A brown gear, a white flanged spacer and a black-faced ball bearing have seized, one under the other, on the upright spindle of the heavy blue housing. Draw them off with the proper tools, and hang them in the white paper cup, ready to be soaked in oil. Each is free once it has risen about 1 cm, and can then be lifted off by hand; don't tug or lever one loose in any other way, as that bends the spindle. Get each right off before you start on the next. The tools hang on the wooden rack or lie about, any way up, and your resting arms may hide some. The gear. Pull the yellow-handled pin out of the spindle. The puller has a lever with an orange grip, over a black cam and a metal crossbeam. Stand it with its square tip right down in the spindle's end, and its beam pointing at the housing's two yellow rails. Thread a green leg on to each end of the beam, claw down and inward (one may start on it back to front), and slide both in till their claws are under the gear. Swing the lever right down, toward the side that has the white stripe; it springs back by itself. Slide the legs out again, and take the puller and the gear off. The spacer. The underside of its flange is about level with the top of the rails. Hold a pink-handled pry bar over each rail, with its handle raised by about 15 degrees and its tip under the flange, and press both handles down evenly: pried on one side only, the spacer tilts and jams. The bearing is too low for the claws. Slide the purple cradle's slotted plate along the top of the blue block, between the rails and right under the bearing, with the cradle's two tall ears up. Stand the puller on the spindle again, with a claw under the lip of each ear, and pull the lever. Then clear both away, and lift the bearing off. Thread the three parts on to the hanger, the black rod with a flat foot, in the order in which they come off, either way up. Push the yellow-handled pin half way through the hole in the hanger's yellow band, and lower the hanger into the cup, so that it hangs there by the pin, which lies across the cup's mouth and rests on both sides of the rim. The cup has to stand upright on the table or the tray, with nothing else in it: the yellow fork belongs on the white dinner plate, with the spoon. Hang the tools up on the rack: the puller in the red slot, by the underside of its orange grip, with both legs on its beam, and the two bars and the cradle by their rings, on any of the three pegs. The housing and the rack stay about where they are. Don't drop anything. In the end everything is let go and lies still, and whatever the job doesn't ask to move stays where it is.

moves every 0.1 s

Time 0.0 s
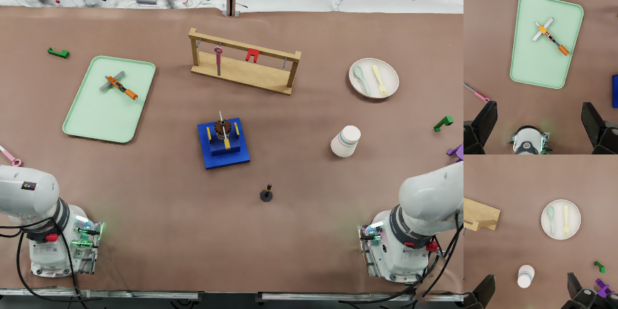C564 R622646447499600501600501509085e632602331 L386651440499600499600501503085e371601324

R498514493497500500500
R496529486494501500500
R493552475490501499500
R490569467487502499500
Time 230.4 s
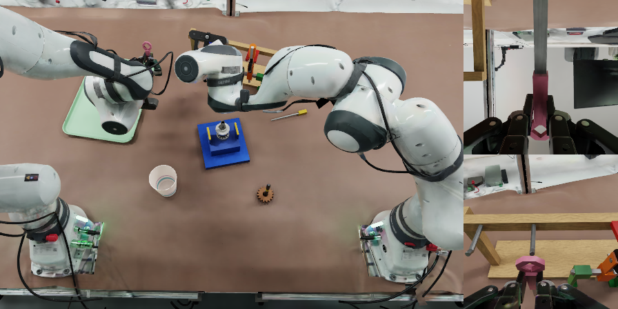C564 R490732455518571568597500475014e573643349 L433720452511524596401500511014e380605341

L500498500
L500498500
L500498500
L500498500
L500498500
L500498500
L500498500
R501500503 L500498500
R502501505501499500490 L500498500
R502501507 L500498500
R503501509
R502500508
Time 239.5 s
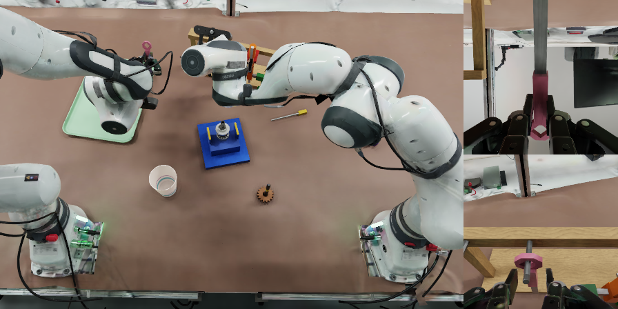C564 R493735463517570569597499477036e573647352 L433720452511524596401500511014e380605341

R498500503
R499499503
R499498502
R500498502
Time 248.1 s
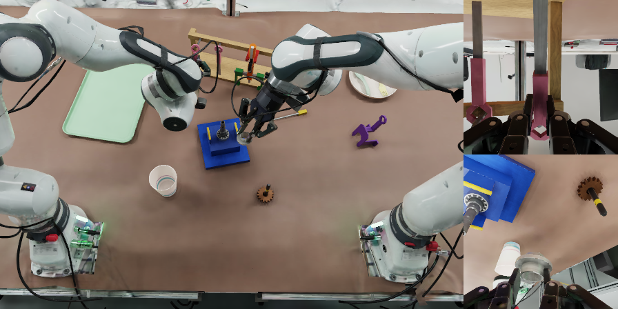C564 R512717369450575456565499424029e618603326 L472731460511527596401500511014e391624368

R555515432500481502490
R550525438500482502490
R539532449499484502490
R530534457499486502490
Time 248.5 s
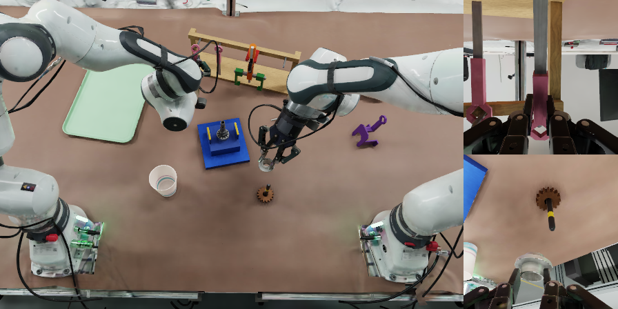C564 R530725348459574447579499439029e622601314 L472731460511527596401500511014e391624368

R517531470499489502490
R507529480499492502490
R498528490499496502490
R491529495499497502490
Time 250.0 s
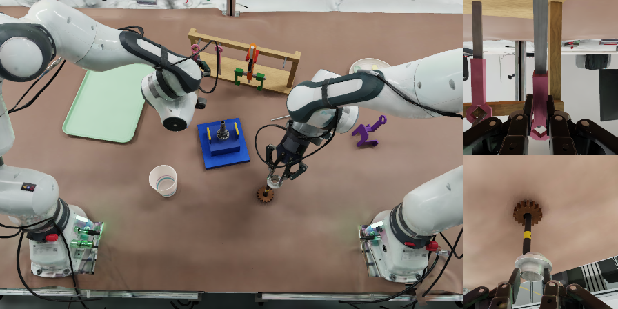C564 R536737341463574444583500445029e619602319 L472731460511527596401500511014e391624368

R487501499
R488501500
R488501500
R488501500
R488501500
R488501500
R488501500
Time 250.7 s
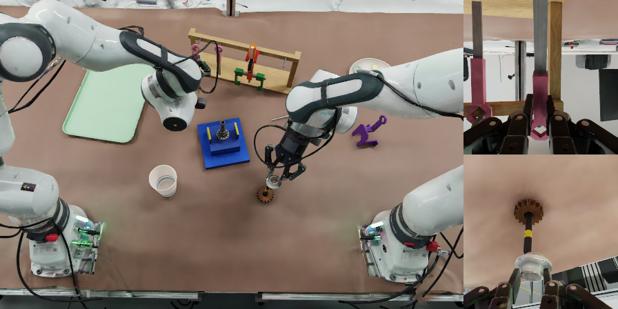C564 R535737341463574444583500445029e619602320 L472731460511527596401500511014e391624368

R490502500
R493502500
R496502500
hold
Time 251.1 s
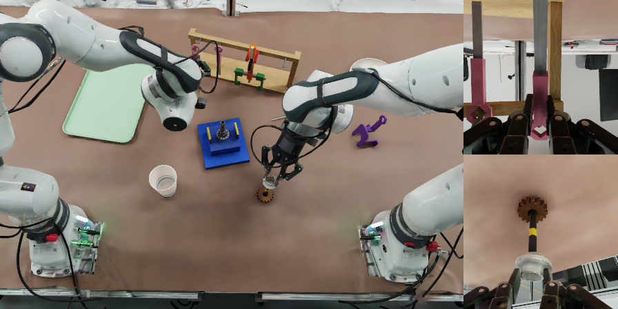C564 R533738341463573443584500445029e618602322 L472731460511527596401500511014e391624368

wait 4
R500500500
R500502499
R500504499
R500505498
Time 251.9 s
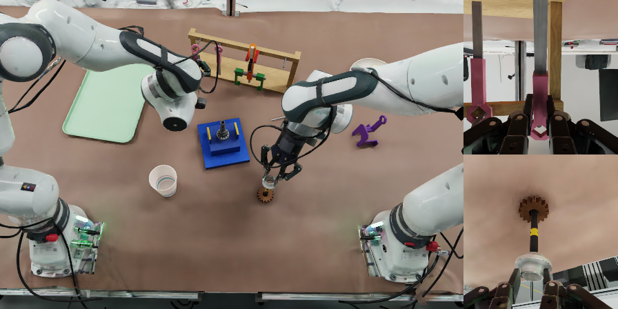C564 R533738341462573443584500445029e618603323 L472731460511527596401500511014e391624368

R500508498
R501510498
R501509499
R501510499500499501490
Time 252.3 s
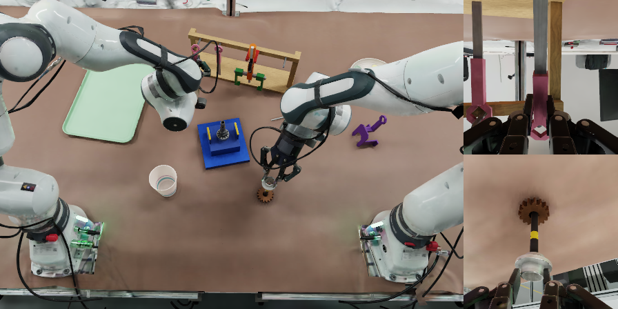C564 R532740341462573443584500445029e617603324 L472731460511527596401500511014e391624368

R501510499
R501509499
R501509499
R501510499
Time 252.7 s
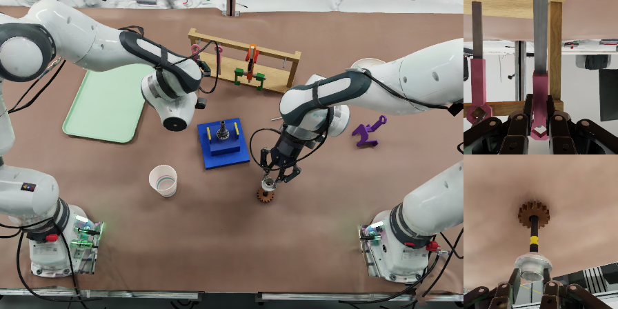C564 R533742341462573443584501446029e616604327 L472731460511527596401500511014e391624368

R501508499
R500506499
R500503499
hold
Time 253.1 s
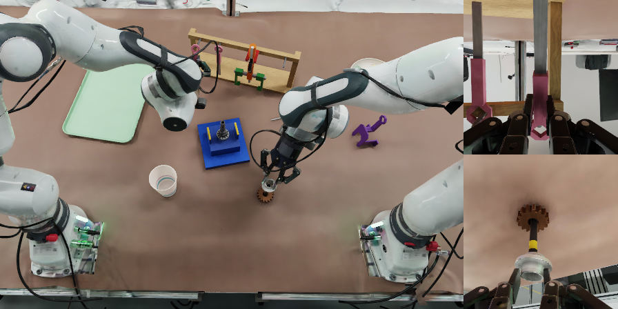C564 R533744341462573443584501446029e616604328 L472731459511527596401500511014e391624368

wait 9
L501500502
L501501504
L502501506
L503501508
L503502510
L504503513
L504503514
L504503513
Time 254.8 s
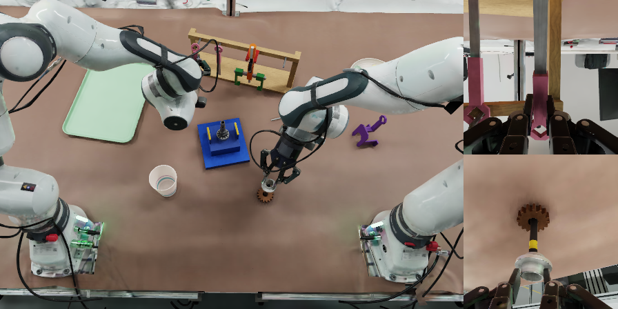C564 R533744341462573443584501446029e615604328 L472731461510527596401500510014e391624368

L505503511
L505503509
L505503507
L504503507
L504502507
L504502507
L504502507
L504502507
L504502507
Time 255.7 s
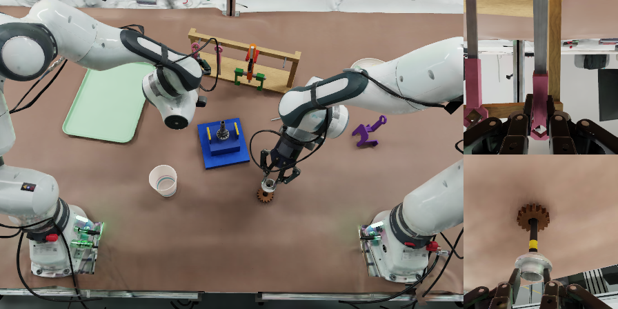C564 R533744341462573443584501446029e615604328 L472731462510527596400500510014e391625369

L505502506
L505502504
L505501504
L504500502
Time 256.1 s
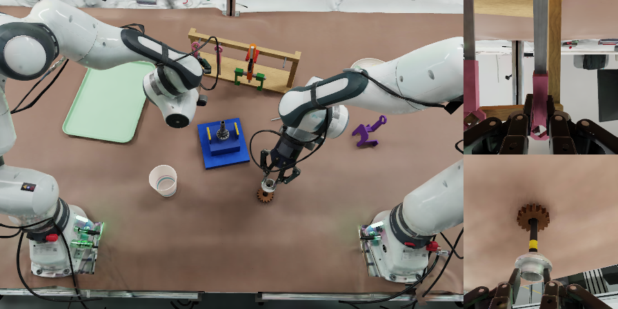C564 R533744341462573443584501446029e615604328 L472732463509527596400500509014e391626370

L504500501
L504500500
L504500500
L504500500
L505499500
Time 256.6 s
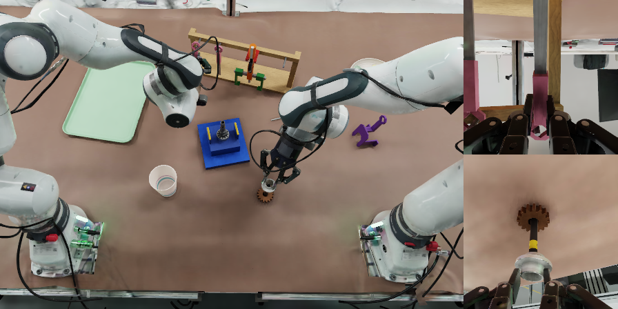C564 R533744341462573443584501446029e615604328 L472732463509527596400500510014e391626370

L504500500
L504500499
L503500499
L503500499
L503500499
L503500499
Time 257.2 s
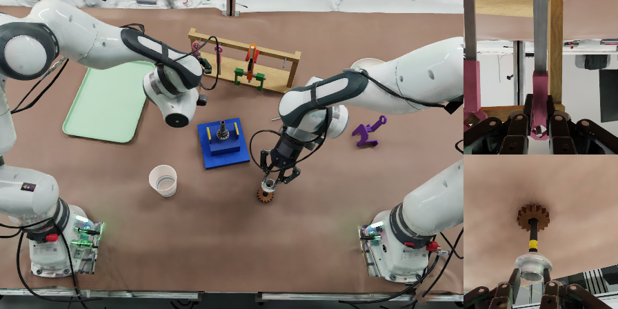C564 R533744341462573443584501446029e615604328 L473732463510527596401500510014e391626370

L502499499
L502499499
hold
hold
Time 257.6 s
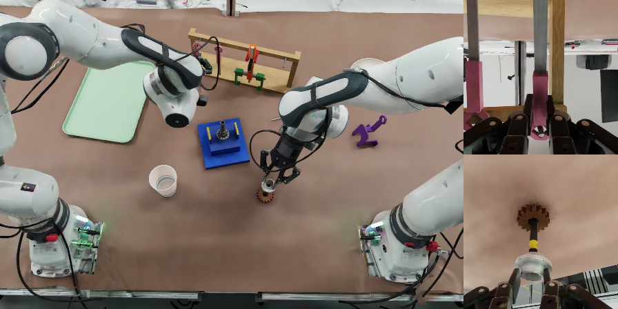C564 R533744341462573443584501446029e615604329 L473732463511527596401500511014e392626370

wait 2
R500508500500500501490 L501500504
R499516500 L502500508
R499524500 L502503509499500499490
R500528499 L502507509
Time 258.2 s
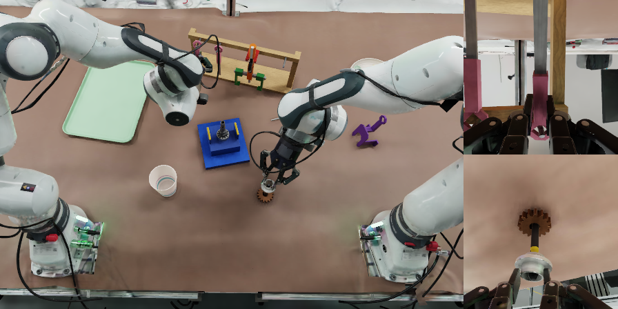C564 R533747341462573444584502446029e615605330 L473732465511527596401500511014e392626370

R499530499500500500490 L502507506
R497529500 L502506504
R496525500 L502504502
R496521500 L502502501
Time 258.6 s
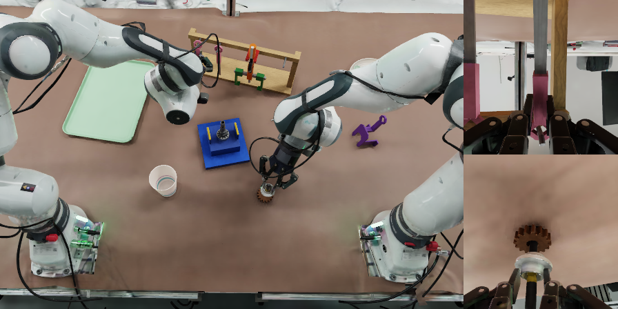C564 R533756341462574444584502446029e611609339 L474733466511528596401501511014e392627371

R497516500 L501502500500500500529
R498513501 L500502500500500500529
R498508501 L500501500500500500529
R498504501 L500501500500500500519
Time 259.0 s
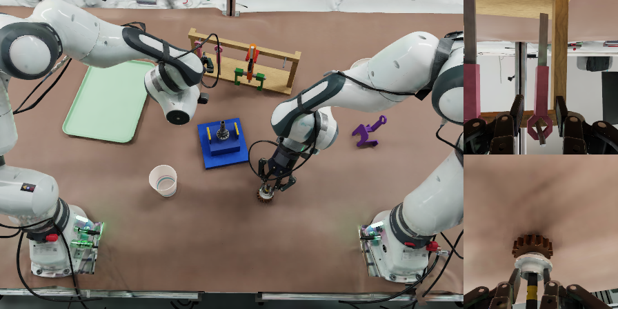C564 R532760341462573444584502446029e609611344 L474733466511528595401501511039e392628372

L500501500500500500507
hold
L499498489
L498494477
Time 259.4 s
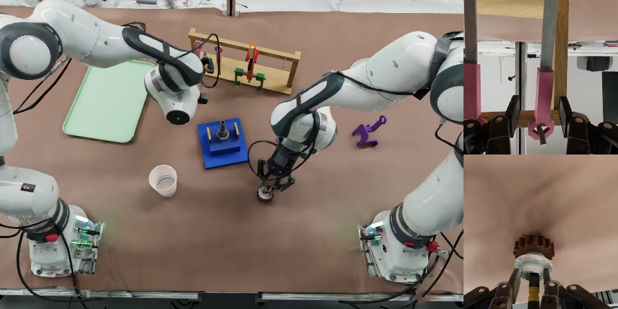C564 R532761341462573444584502446029e609612344 L474733466511528595401501511042e392628372

L495487467
L490479459499498499500
R501499501500500500529 L485460465493488489500
R501499500500500500529 L483442474488480479500
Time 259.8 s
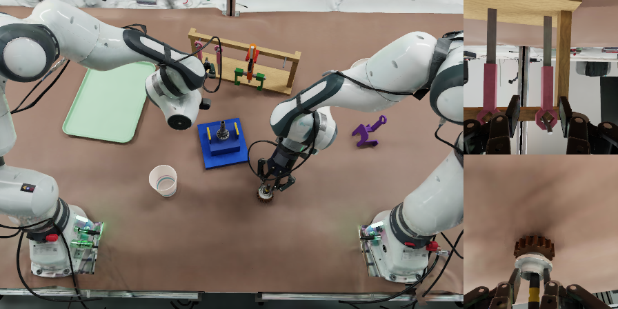C564 R532761341462573444584502446033e608612344 L476731458509532594400506507042e392624367

R501499500500500500529 L484428483483474471500
R501499500500500500521 L485421489480471466500
R501499500500500500509 L485422493479469464514
L486426495478468463514
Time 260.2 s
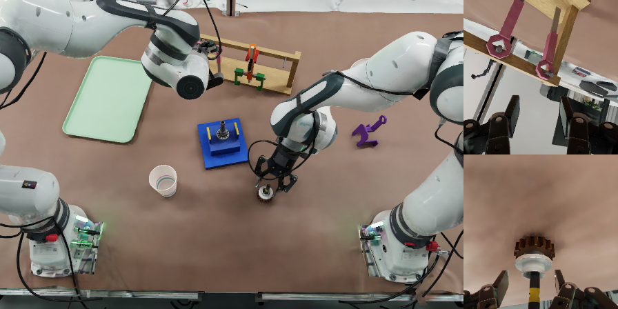C564 R532761341461573444584502446058e609612344 L475710456496552586410536474049e388613354

R505490506 L493438495478469464512
R509482512 L501448494478469465500
R512475516 L516465493477470465500
R516470518 L530478491476470465500
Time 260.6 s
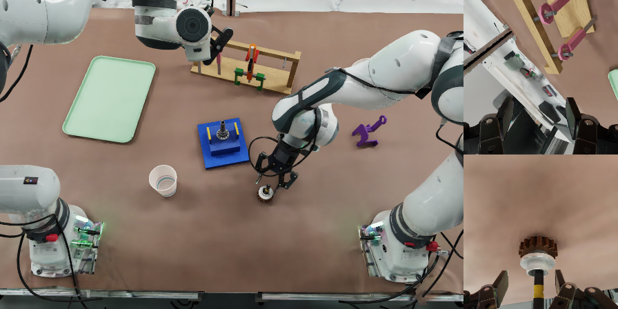C564 R532758344460573444583503445058e610611343 L477692455495571570442555440056e386609348

R516475513 L545492491475470464500
R514482507 L555503491474468464500
R514489501500499497500 L562515491472468463500
R514494497499499497500 L567521490470468463500
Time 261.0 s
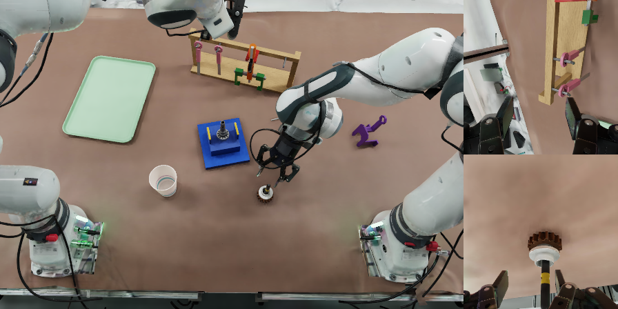C564 R533754348458572445583506445058e612609340 L489688454505583556478556420056e387612353

R514496496499499496500 L565530490469469463500
R514496496499499496500 L561534491469469463500
R514496496499499496500 L555537491472471464500
R514496496499499496500 L549538492474472466500
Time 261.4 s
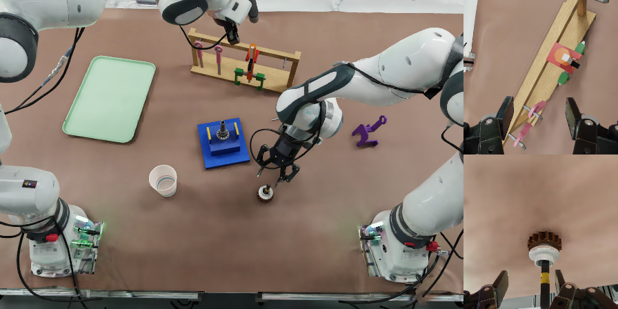C564 R533754348459572445583505445058e612609340 L508698452527590535526528408056e390622367

R514496496499499496500 L541537492478477472500
R512496497500499497500 L535534493481480477500
R509496498 L529530495486486484500
R505496499 L525527496490491490500
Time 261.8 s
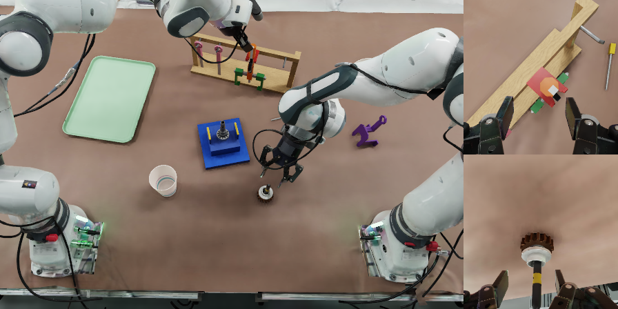C564 R535754347461573444584503445058e613608339 L516708453540587528545508411056e391629374

R502497498 L522524498493494494500
R501498499 L520522500495496497500
L515514500496497498500
L511507499497498498500
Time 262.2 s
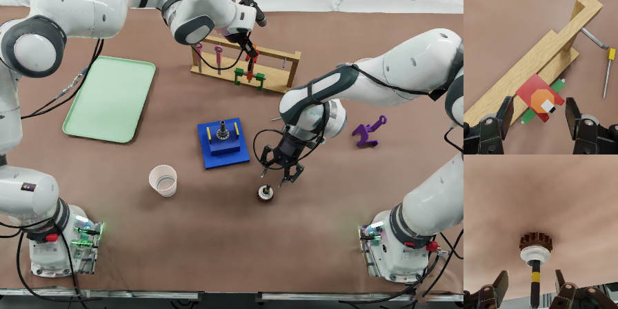C564 R536753347461573444584503446058e613608338 L521716453542587526548503412056e395634376

L507500499497498498500
L505498498497498498500
L503497498497498499500
L503498496497498499500
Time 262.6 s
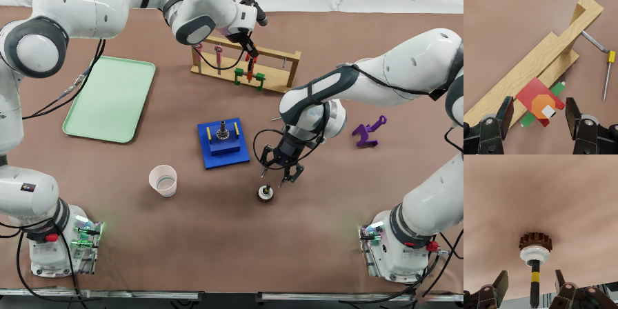C564 R536753347461573444584503446058e613608338 L522716454543587526548503412056e395635377

L503499496497498499500
L503500495497498499500
L503500495497498499500
L503500495497498499500
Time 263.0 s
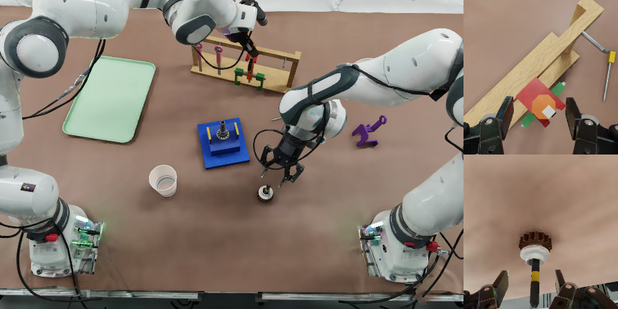C564 R536753347461573444584503446058e613608338 L522716454543587526548503412056e395635377

L503500495497498499500
L503500495497498499500
L503500495497499499500
L503500496
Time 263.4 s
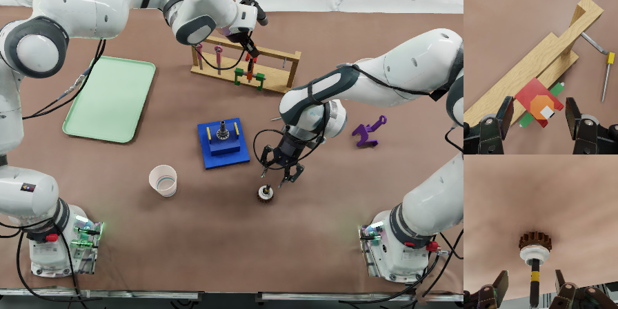C564 R536753347461573444584503446058e613608338 L522716453543587526549502413056e395635377

L502500496
L502499497
L502499497
L502499497
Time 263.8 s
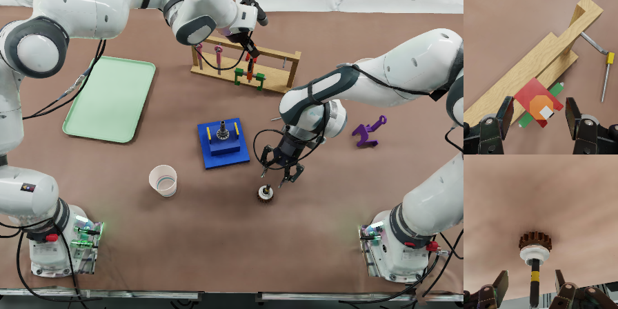C564 R536753347461573444584503446058e613608338 L522716453543587526549502413056e395635377

L502499497
L501499497
L501499497
L501499498
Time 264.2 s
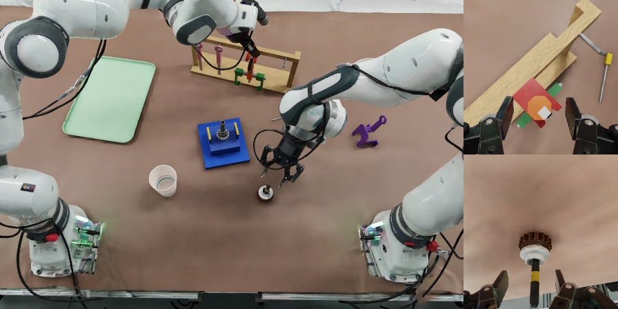C564 R536753347461573444584503446058e613608338 L523716453543587525550500413056e395635377

hold
hold
hold
hold
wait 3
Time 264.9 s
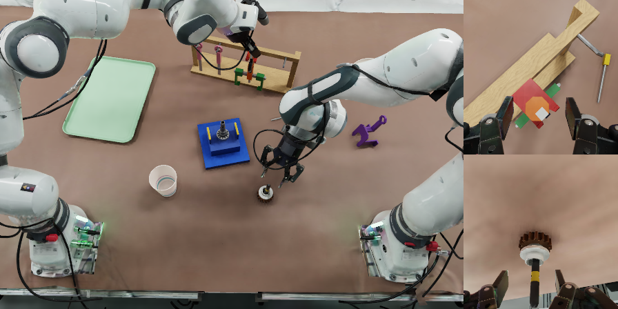C564 R536753347461573444584503446058e613608338 L523716452543587524550499413056e396635377

hold
hold
hold
R509489504499502500490 L499501500501500500460
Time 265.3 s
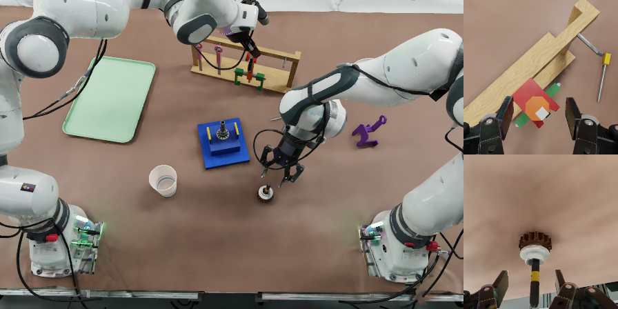C564 R536753347461573444584503446058e613608338 L523716452543587524550500413056e396635377

R518478509499504501490 L499501500500500500460
R533460518498508502490 L499500500500500500460
R546445525499510502500 L499500500500500500461
R554435529500512502500 L499500500500500500476
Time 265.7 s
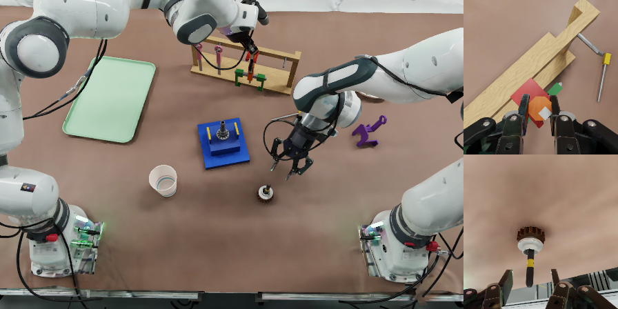C564 R542746350457570443581502442048e618604332 L523716452543587524550499413022e396636377

R558430530501513502500 L499500500501500500478
R559431528501513502500 L499500500501500500478
R559434528501513502500 L499500500501500500478
R563446531500513503500
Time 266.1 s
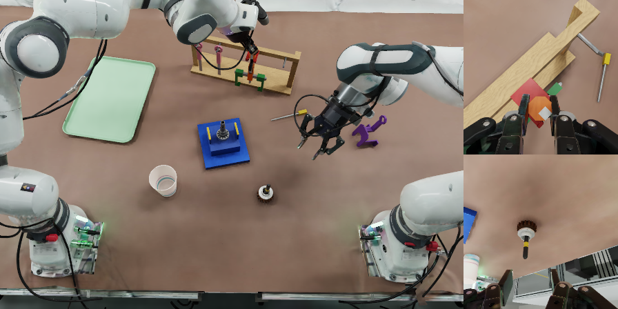C564 R560725359449569448573502432048e627600310 L523716452543587524550499413022e396636377

R566457535500514503500
R570475539499514504500 L499497500
R572487542498514504500 L499493500
R573496544498513505500 L499489500
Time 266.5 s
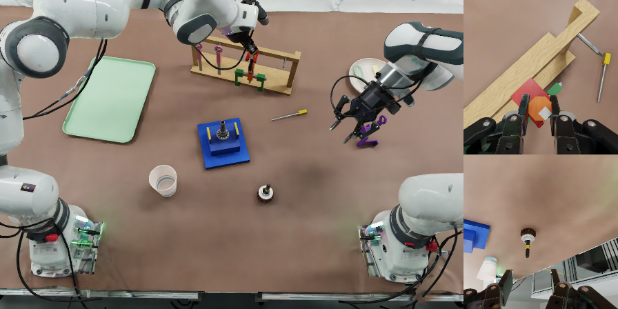C564 R585714370441567456561502421048e631601301 L523716452543587524549499413022e396636377

R573499547499511506500 L499486500
R574500551499510506500 L498486500
R575503554498509506500 L498487500
R576505556497509507500 L495488491
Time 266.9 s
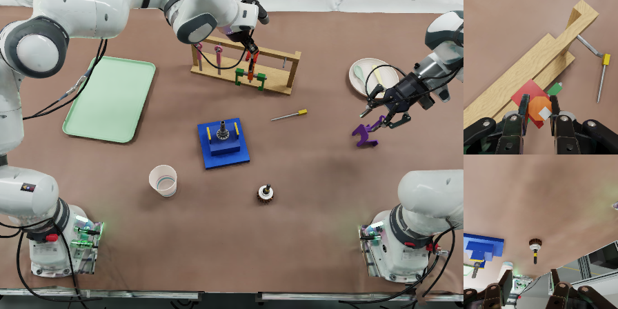C564 R607712380433565464549503413048e634600307 L523715453544587524549500413022e395635377

R578507557497509507500 L493488481
R579510558497509506500 L490488471
R581512558497509506500 L488488463
R572532552497510506500 L484481459500499501490
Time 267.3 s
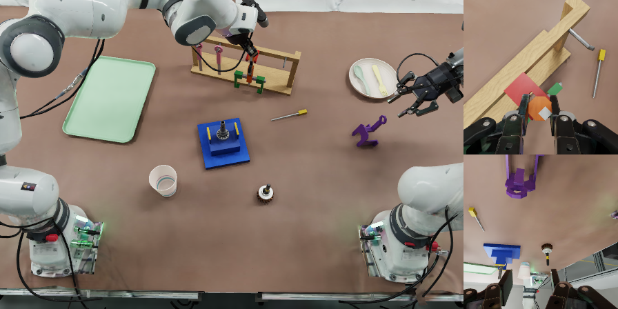C564 R630712393426561472537502407048e640601323 L522714448543587523548500412022e394632375

R564551546497510506500 L482474459499498502490
R542573533497510505500 L474457462499496505490
R523586525498509506500 L465442467499494508490
R504585519500507505500 L461431463502492510490
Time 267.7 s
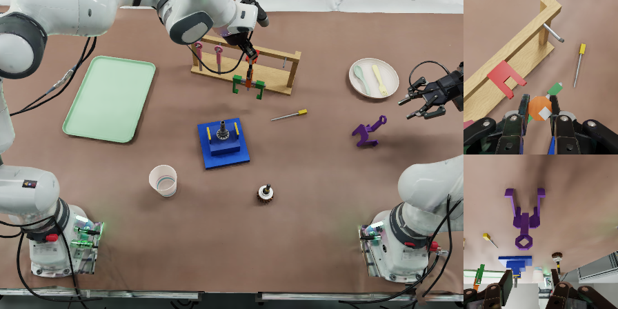C564 R642727398421557478527499404048e648606340 L520703437542589520548497412022e390624368

R493577514501505504500 L462426458506490511490
R487559511502503502500 L465433447510486509490
R483544509503502501500 L466442438513482507490
R487529509504501500500 L459459431510476504490
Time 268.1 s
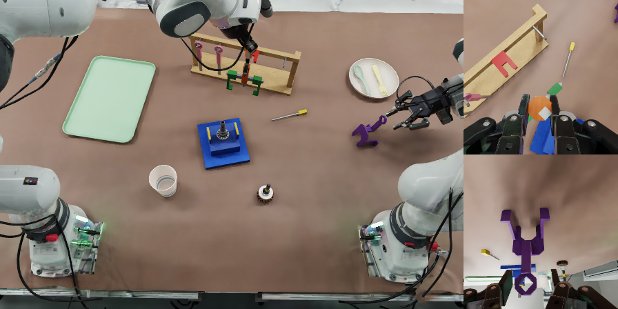C564 R639742399419554478524497403048e652612350 L517684424537589525553502415022e388612353

R491519509504501499500 L449472429507472501490
R496515509504501499500 L441483436505469499490
R498513509504502499500 L437486445506467497490
R499513508504502500500 L442495463508470497490
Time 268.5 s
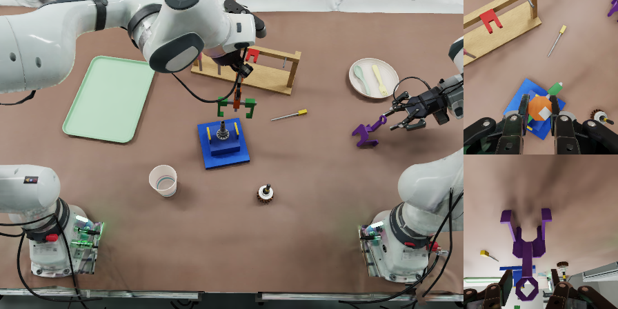C564 R638743399419555478525497403048e651612351 L510679398532591528569498428022e388602318

R499513508504502500500 L451500476509474496490
R499513508504502500500 L465509492508481496490
R499513508504502500500 L476517503506487496490
R499513508504502500500 L484520510504492496490
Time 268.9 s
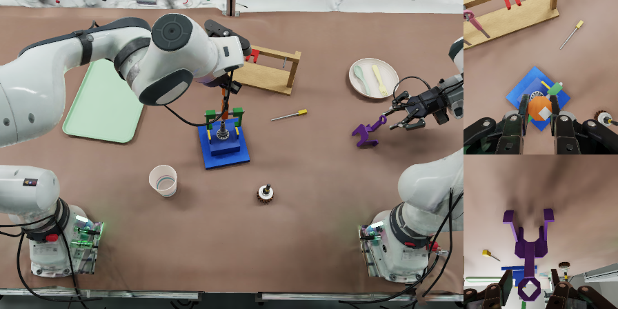C564 R637744400419555480523499403048e651613351 L500684389526589538581502441022e387604297

R499512505503501500500 L489520512503494496490
R500511503 L492511511503495496490
R500508501 L496504511503495497490
R501505501 L497497511503495497490
